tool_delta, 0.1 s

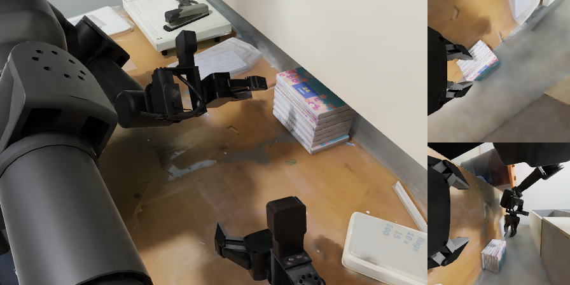R 60 595 454, -30 26 92, 95 1 31, 106. L 89 556 769, 88 24 41, 44 -75 -50, 55. Camera 727, 0 68 73, 100 0 0

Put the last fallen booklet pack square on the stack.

done
